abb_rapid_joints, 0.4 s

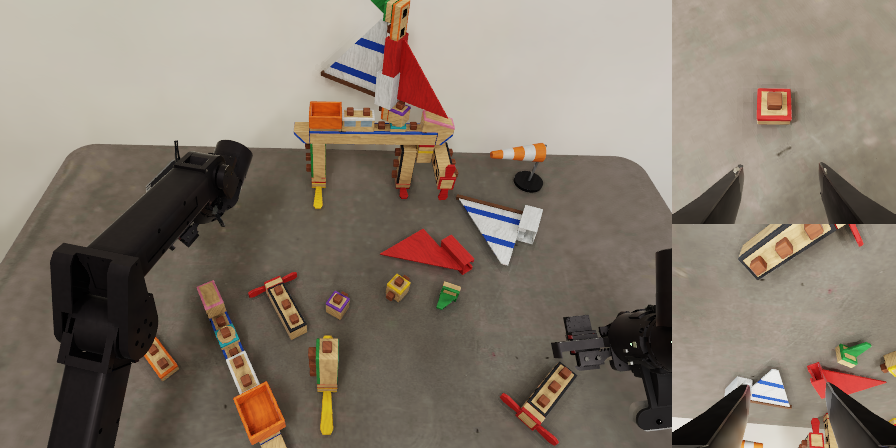R joints -6 63 61 -56 -5 167, 277 -321 183, 48 2 -88, -12 99 -4, 44. L joints -12 143 129 -58 -38 -71, 556 295 69, 34 55 -76, 89 -45 8, 45. Camera 6 11 716, 65 0 -76, 2 -100 1
T_ROB_R: MoveAbsJ [-6.3,63.5,60.8,-56.4,-4.7,167.0], vmax, fine, tool0;
T_ROB_R: g_MoveTo 44.4;
T_ROB_L: MoveAbsJ [-12.0,142.8,129.5,-58.3,-38.0,-70.8], vmax, fine, tool0;
T_ROB_L: g_MoveTo 45.4;

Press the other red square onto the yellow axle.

T_ROB_R: g_MoveTo 45.2;
T_ROB_L: MoveAbsJ [-11.0,145.7,131.9,-58.3,-42.2,-67.7], vmax, fine, tool0;
T_ROB_L: g_MoveTo 45.7;
